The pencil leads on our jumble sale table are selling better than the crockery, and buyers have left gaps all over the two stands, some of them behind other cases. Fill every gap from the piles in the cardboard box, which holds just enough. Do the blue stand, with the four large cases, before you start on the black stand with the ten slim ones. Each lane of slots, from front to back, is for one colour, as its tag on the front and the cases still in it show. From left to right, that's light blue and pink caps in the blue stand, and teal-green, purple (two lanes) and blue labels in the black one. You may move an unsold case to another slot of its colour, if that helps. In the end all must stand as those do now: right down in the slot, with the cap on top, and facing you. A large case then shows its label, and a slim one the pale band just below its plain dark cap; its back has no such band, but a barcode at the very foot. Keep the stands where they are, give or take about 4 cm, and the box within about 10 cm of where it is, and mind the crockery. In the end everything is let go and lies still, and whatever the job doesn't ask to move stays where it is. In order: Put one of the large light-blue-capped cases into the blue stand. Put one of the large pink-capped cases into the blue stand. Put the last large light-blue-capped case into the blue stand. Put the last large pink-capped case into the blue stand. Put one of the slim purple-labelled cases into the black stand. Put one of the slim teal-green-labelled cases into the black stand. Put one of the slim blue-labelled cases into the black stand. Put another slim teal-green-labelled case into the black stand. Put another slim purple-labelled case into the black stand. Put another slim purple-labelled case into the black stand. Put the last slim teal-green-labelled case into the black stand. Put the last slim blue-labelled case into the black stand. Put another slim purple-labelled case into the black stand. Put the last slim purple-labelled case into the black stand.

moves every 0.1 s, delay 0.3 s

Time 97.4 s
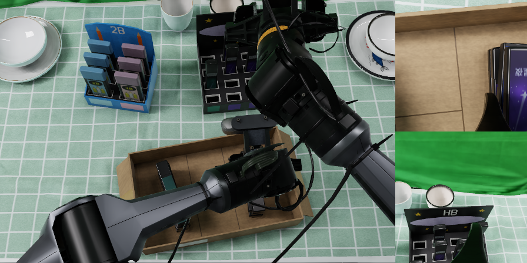C566 R530632360512555582599483497065 L527701317495594535599501512033

L501500499500500500479
L501500499500500500479
L501493500500500498490
L501487500501501496490
L501472502503503494490
L501459504506506492490
L500465504506505494490
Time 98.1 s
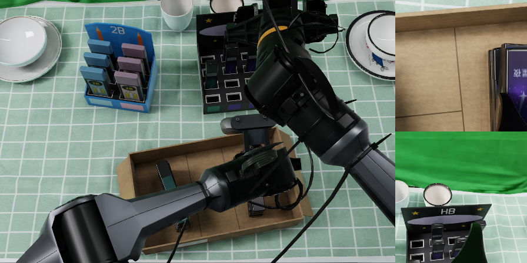C566 R530632360513556582598482496065 L527701317496594534599500512022

L500474510508510499490
L500484516510515505490
L500487521512519509490
L501486525514520511490
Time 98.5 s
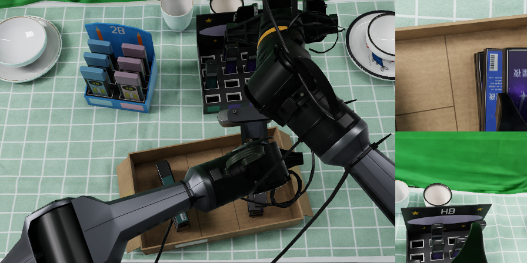C566 R530632360513556582598482496065 L528691317505593538599492507022

L502486526514520511490
L503488526514520512490
L503490525513520513490
L503490525513519514490
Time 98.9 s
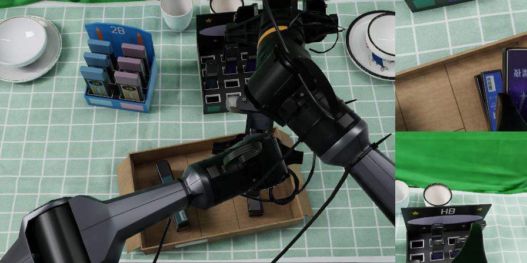C566 R530632360513556582598482496065 L527689322505589546599501488022

L503489524513519514490
L502488524513518514490
L502488524513518515490
L503488524513518515490
